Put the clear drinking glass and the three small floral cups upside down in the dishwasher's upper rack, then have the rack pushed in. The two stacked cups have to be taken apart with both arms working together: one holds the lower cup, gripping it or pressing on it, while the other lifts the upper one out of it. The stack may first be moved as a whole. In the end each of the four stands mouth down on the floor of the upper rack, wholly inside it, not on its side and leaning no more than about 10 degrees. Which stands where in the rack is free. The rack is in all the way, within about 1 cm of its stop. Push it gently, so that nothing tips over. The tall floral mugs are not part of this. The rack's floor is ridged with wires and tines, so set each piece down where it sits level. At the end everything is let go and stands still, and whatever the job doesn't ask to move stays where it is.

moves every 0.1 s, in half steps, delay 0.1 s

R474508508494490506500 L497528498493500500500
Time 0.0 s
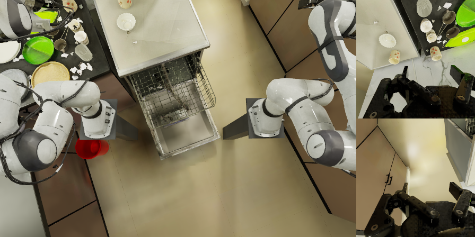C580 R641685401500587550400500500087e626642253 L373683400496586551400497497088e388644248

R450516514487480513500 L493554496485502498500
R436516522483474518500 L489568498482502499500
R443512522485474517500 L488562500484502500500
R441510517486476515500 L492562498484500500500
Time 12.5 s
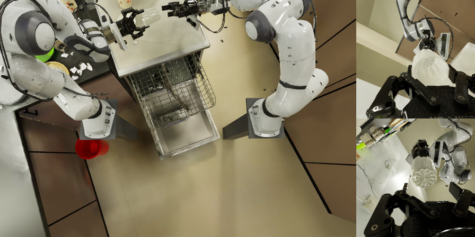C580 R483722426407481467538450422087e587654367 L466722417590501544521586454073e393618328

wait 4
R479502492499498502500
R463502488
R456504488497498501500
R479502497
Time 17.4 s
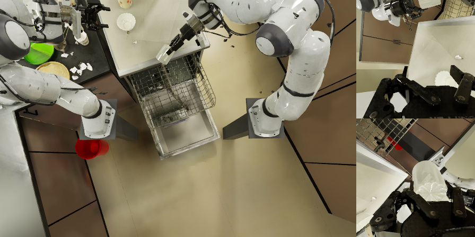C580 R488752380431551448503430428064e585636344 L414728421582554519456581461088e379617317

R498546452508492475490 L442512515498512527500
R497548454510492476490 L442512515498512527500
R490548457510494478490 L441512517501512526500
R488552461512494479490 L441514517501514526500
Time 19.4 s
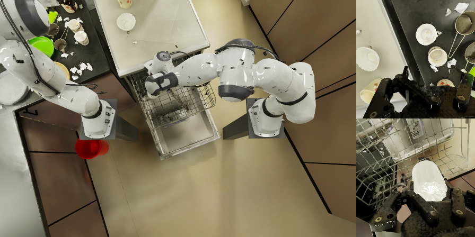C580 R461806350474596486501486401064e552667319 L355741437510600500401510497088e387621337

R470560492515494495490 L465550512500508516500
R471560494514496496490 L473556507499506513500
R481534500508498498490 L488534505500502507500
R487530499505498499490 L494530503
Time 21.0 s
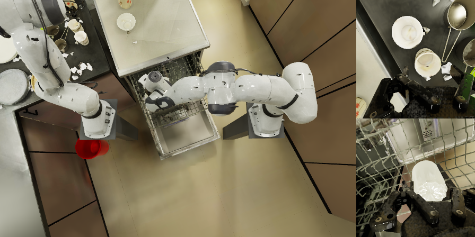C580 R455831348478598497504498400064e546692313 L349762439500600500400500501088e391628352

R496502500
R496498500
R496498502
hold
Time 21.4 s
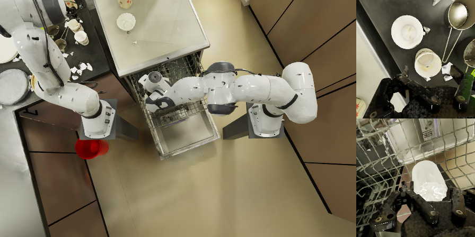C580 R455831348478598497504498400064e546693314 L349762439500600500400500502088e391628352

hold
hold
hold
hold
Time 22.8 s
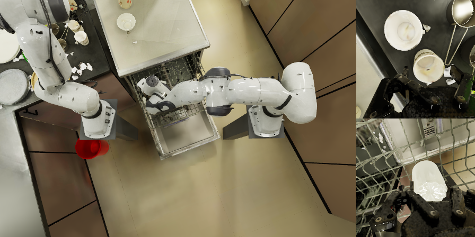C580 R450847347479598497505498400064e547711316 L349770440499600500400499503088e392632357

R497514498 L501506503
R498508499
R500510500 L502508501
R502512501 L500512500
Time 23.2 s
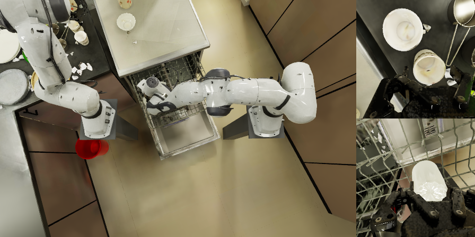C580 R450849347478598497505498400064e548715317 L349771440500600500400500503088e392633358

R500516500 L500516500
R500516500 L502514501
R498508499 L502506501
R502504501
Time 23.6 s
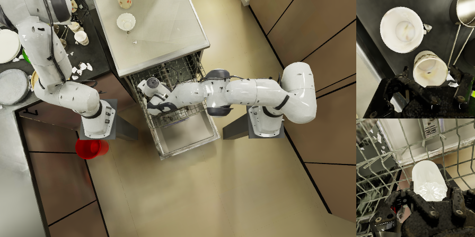C580 R449851347478598497505498400064e548717317 L349774440499600500400499503088e392634360

R503504499
R503504499
R503504499
R503504499
R503504499
R503504499
R503504499
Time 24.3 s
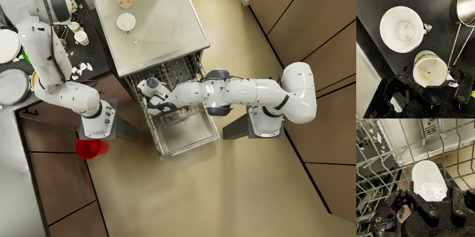C580 R449851347478598497505498400064e548718317 L349774440500600501400500503088e392634360

R503504499
R503504499501500498523 L500500500500500500460
R503502499501500498523 L500500500500500500460
R503502499501500498523 L500500500500500500460
R499500502500500500517 L500500500500500500460
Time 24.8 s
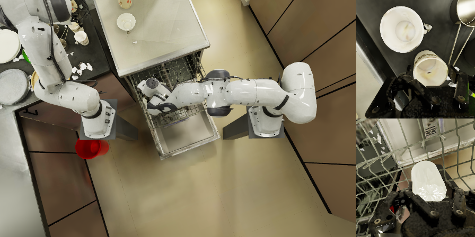C580 R450852347479598497505498400082e549718317 L349774440500600501400500503067e392634360

R497498501500500500509 L500500500500500500460
R500498500 L500500500500500500460
R500460500 L500454500500500500460
R500420500 L500408500
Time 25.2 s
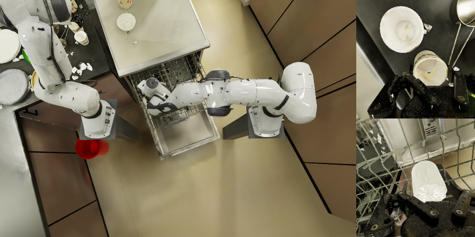C580 R449847348479598498505499400087e548710316 L349768441500600501400500503067e391630354

R505394499497500501500 L500376496
R515402497496500500500 L500384493
R530418508491502499500 L509398493498498499490
R533416510486502501500e512394539 L521396496499496495490
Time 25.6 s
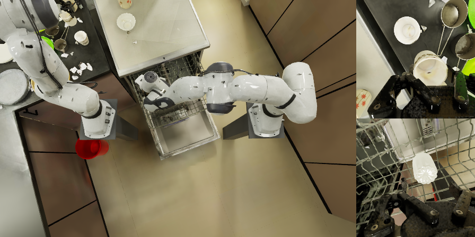C580 R451829348479598495504496400087e547692318 L350747440501600501400501502067e388624342

R544414517478502501500e522392557 L541404489497492485490
R551418521476504502500 L559416486497488477490
R549434515478504501500 L560452489496488479490
R540442507481504500500 L551474493497490482490
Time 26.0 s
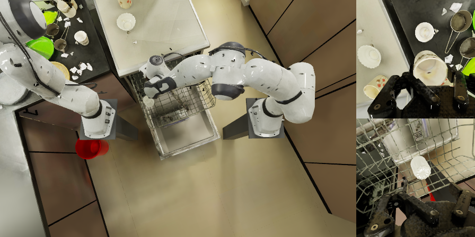C580 R460812353478596481500480402087e551674327 L360729438515599501401515495067e385620331

R532452505484502500500 L536490494499494486490
R533450510483502501500 L541488494499494486490
R537446512482504503500 L547490491499492483490
R534448509485502503500 L544494493499492483490
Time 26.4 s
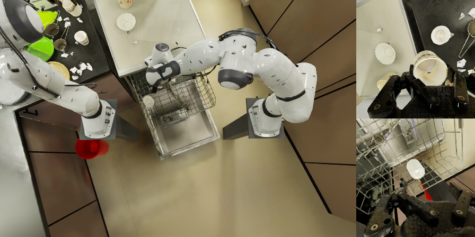C580 R468800356476592469497467406087e558662334 L370727436528596501405528489067e384619328

R533446508485502503500 L542498495500492484490
R534446509483504501500e539458532 L546496492499490483490
R535450511483504501500e539462532 L545496491500492484490
R535446516483502501500 L542498492499492486490
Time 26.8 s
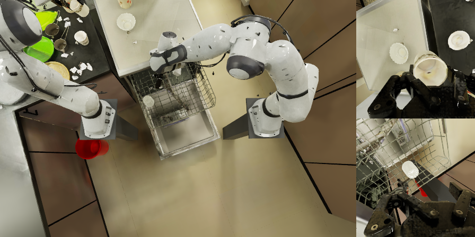C580 R474790359475588460494457410087e564654339 L378726435538592502409538484067e384618326

R533446510483502501500 L546498492499490483490
R527448509485502503500 L545500494499492483490
R530448516485504505500 L544498493500492484490
R528446519485504510500 L547498491499492483490
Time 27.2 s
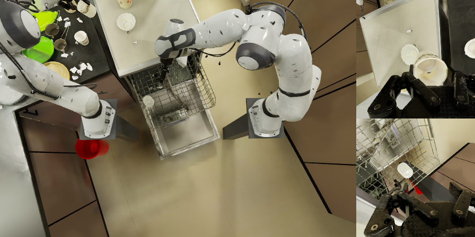C580 R481779363471582450493446416087e573646343 L389726433550586504416550477067e383618324

R527448518487504511500 L545498491500492484490
R523446523487504511500 L542500495500492484490
R520448526486504512500 L545498494500490481490
R520450526487504513500 L544498493500492484490
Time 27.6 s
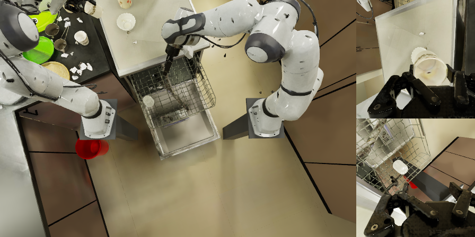C580 R485769368464575444494439421087e579642346 L397726431560580507424559472067e383618322

R519450530491504515500 L544498493499492486490
R514448531492506518500 L546496492499492483490
R510452529492506518500 L544498493500492484490
R511454537491506520500 L544500493500492484490
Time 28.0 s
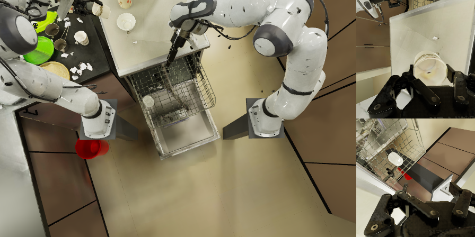C580 R489759376453566441498433426087e585639349 L407725430568572510433567468067e382617320

R505452538493506524500 L551498493500490481490
R502460532495504520500 L544500493500492484490
R502460536496506523500 L544500493500490484490
R496460542496508526500 L555494493499488478490
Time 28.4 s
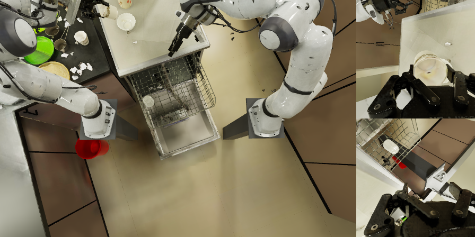C580 R490750384441556441505430429087e590637352 L416725428576563514445575463067e382617319

R500470532498506520500 L541498494500494484490
R498470531498504520500e520504521 L540502496499492486490
R487464539498506527500e520508526 L551496496499488478490
R491462555500510532500 L570500488499488474490
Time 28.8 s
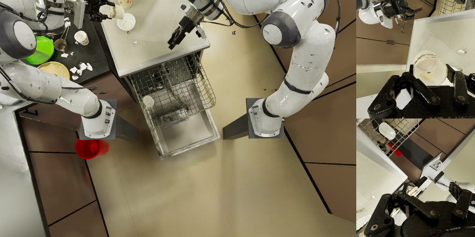C580 R489743393430544444513431429087e593638356 L427724426583552519459582459067e382617319

R495466553499508530500 L567500489500488477490
R485470542500508528500 L562496493500488477490
R483468544502508529500 L566496490499488474490
R490470548502510529500 L563498491499488474490
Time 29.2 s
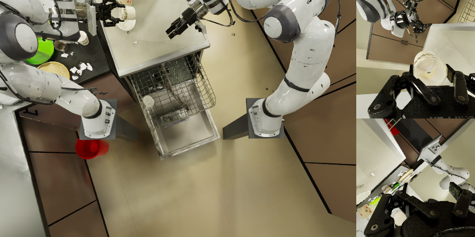C580 R487736405417526450524435428087e596642362 L442723423590533528481588456067e384617320

R491468546500508528500 L565500492500488477490
R485468545502508529500 L565500492500486477490
R486468547502508529500 L565500492498486476490
R491472543501508526500 L558500492500488477490
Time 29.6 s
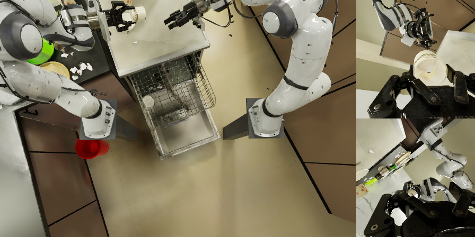C580 R485729415411509455532442425087e598646367 L456723421592517536501589454067e388617323

R492474537501506522500 L549500496500492481490
R491480527501506517500 L539500497499492486490
R492488514501504510500 L521500501501496491490
R496490511499502509500 L519500500500496493490
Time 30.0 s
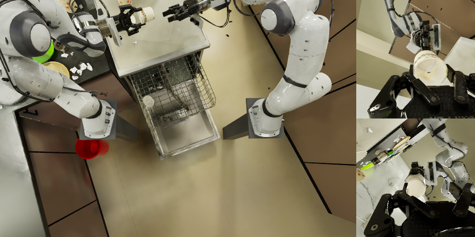C580 R484727420409500459535445424087e598649371 L463723419591509540511588454067e391618326

R496488514501502510500 L517500499500496493490
R497488517501502510500 L523500497500496493490
R497492512500502507500 L519502500500498493490
R495488509500502507500 L513500501500498493490
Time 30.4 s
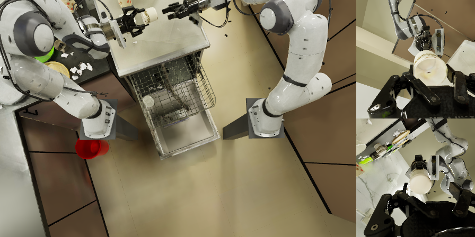C580 R483725423409495460537447423087e599651372 L466722419591504542517587454067e393618327

R495490509500502507500 L514502499501496494490
R497492512500502507500 L516500500500496496490
R497492512500502507500 L514500499499498495490
R497494505 L508500502
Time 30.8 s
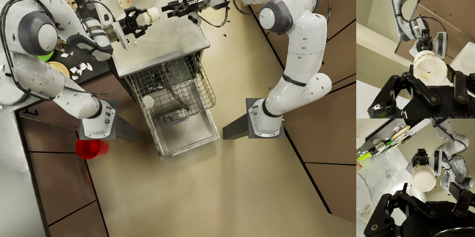C580 R483723425408491461538449423087e599652373 L469722418590501544521586454067e395619329

R498496499 L503502502
hold
hold
hold
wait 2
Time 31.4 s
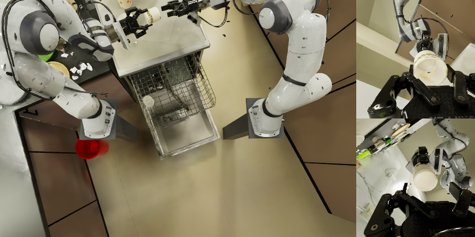C580 R483723425408491461538449423087e599653374 L469723418590501544521586454067e395619329

hold
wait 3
R481500496
R466498491501502503500
R459498490
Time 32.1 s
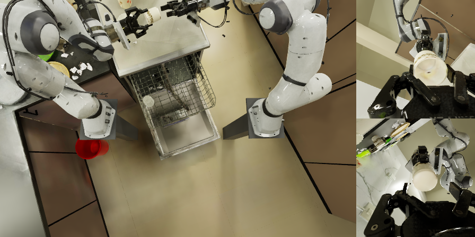C580 R478722423408490462538450422087e598653373 L469723419590501544521586454067e396619329

R480502495
R489502498
R488500497
R481500493
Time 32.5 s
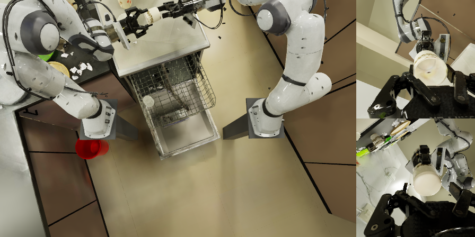C580 R476722422408489462538450422087e596654373 L469723419590501544521586454067e396619329

R481502496
R486502496
R486502496
R484502495
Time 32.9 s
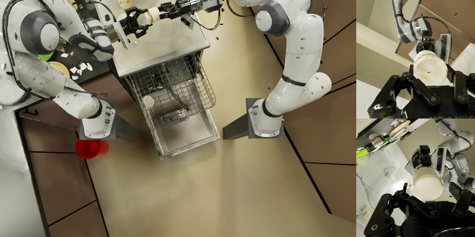C580 R473722421408490462538450422087e595654373 L469723419590501544521586454067e396619329

R489502498
R497502501
hold
hold
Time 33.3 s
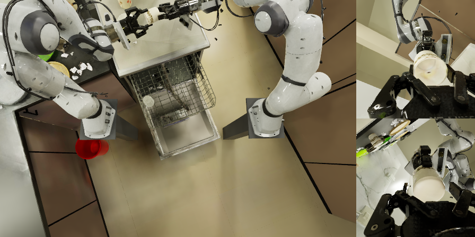C580 R472722421408490462538450422087e595654372 L469723419590501544521586454067e396619329

hold
R498500499500500500460
R497500501500500500460
R497500501500500500460
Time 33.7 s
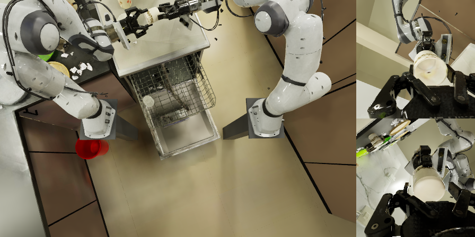C580 R472722421408490462538450422075e595654372 L469723419590501544521586454067e396619329

R499500502500500500460
R500502500500500500460
R499500497500500500460
R499500497500500500460
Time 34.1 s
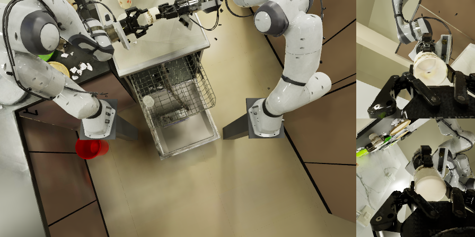C580 R472723421408490462538450422062e595654373 L469723419590501544521586454067e396619329

R501500498500500500460 L497500501500500500521
L497500501500500500521
L497500501500500500521
L501500498500500500515
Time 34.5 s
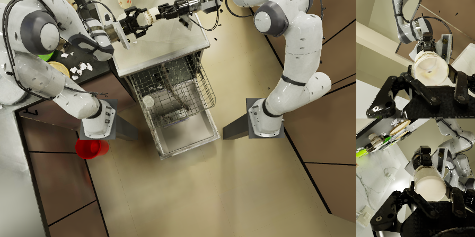C580 R471723420408490462538450422062e595654373 L469722419590501544522586454085e395619329

R513498510 L482500487500500500506
R522498513 L463500480
R534510497498496492490 L448496474
R538520478499494483490 L450496475
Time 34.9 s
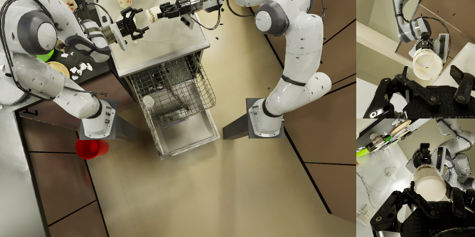C580 R477724421408493461537448423062e596652371 L462723415590501544522586454088e391618326

R528528456499492474490 L453500477500502504500
R520532447498492468490 L450500482500502507500
R514536441499490467490 L448500490497500512500
R516538445499492469490 L448504493496502514500
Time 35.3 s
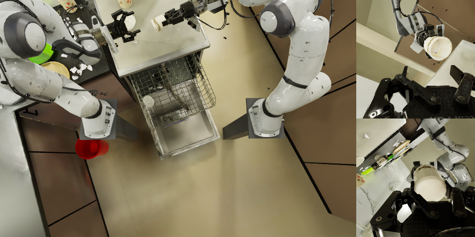C580 R481730411411510455530440426062e596646366 L452723413590506544517587453088e386617321

R520536447499492469490 L451504497497502517500
R519538444498492468490 L450506498496502519500
R517536443498490468490 L450506498495502520500
R516536445499492469490 L449504500494502518500
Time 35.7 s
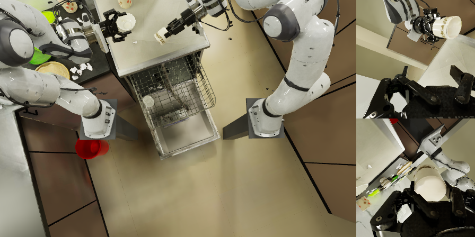C580 R485739397420531449520433429062e595640359 L440725413588521542503587450088e380617312

R518538446499492469490 L447506499494502518500
R518538446500492468490 L450508498496504519500
R513538447501492470490 L449504500496502519500
R510540448503492472490 L449504500496502519500
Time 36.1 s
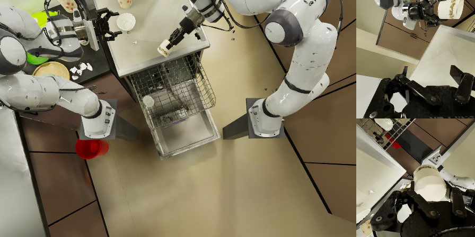C580 R488746387430546445510430429062e593637354 L431727413586533539492585448088e377617306

R510542448505492473490 L450506498496502519500
R506542450506492474490 L450506498494502518500
R502542450505494475490 L449506500496502519500
R499544451507494476490 L449504500496502519500
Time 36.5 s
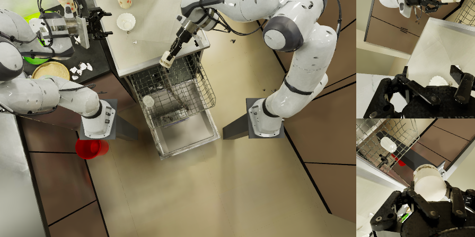C580 R489756374446561443499431427062e589636349 L418729413580547537478581445088e376618301

R495546453509494480490 L450504498496502519500
R492548454509494480490 L450506498496504519500
R491550455511494481490 L451506501496502519500
R488548458513494482490 L449506500493502519500
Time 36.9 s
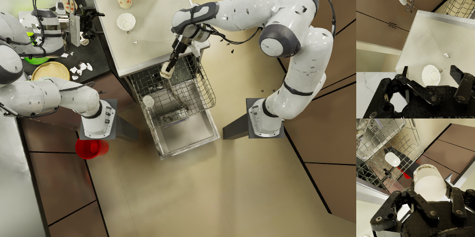C580 R488766363458572445494437422062e584637345 L407730413574558534467575443088e377618299

R483548458514494485490 L450506498495502520500
R483550458514494488490 L449504500496502519500
R478550462516494489490 L449506500496502519500
R476548462518494490490 L449506500496502519500
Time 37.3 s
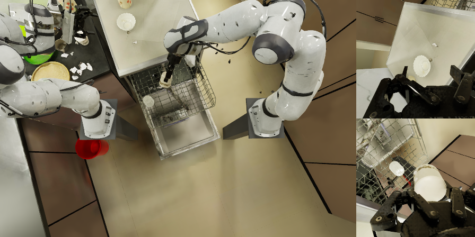C580 R485775355466580451493446416062e578640341 L398731413567568531457569442088e378618298

R470548464517494491490e467524490 L449506500496502519500
R472552465517496491490e465528489 L449508500496502519500
R470550468517496494490 L448508502493502519500
R466548466519494495490 L448508502493502519500
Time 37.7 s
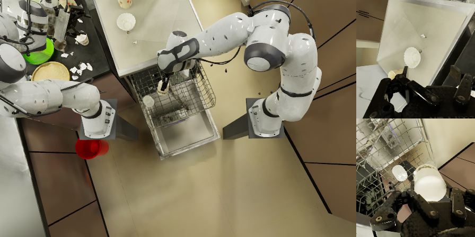C580 R479786346474588461494458409062e570646336 L385733413556579527446559440088e380618299

R466548466519494495490 L450508503496502519500
R467550469519494495490 L449508500496502519500
R467550469519494495490 L449508500495502520500
R465550468519496495490 L448506502495502520500
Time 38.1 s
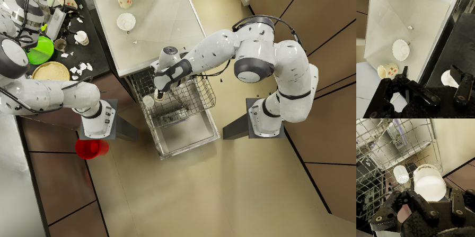C580 R473796338479594473497471404062e562653329 L374735413545586523437549439088e381617301

R465550468519496495490 L447506503496502519500
R467550469519494495490 L448508502496502519500
R467548469517494494490 L450512503496502519500
R465548468519494495490 L452516502496502519500
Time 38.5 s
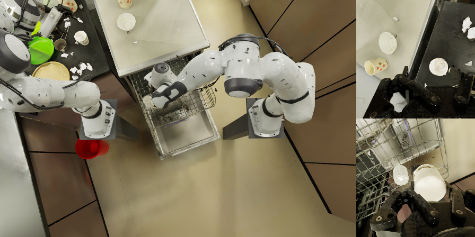C580 R467807330484597484501484401062e555663318 L364737413533592520430538439088e382617304

R469552470519496495490 L453524500497500517500
R471556474516496496490 L455528501495500516500
R474560478514496496490 L464536502496502514500
R477562484511496497490 L469540505497502512500
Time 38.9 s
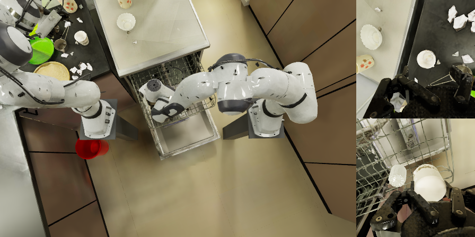C580 R462819324487599495504495400062e550675308 L355744413523596517426529439088e382617311

R482564487509498496490 L477546503499500509500
R484564488508498498490 L483548501500500507500
R488560497e489560503 L492544502
R493552500e492548514 L497538505
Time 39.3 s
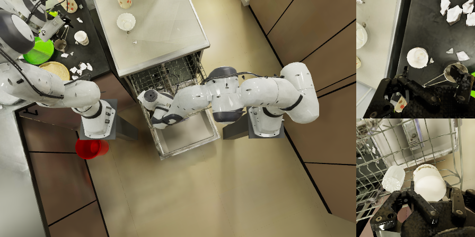C580 R460832322489599499505500400062e547686305 L352753413519597516425525439088e382617319

R494542503 L498530503
R494522499 L498516503
R494518494 L498512503
R497518498 L500512504
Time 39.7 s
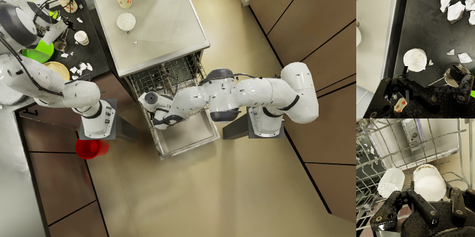C580 R460837322489599499505500400062e546693306 L352757413519597516425525439088e381618324

R496524500 L499516502
R496522500 L500514504
R495516497 L498510503
R497514498 L499510502
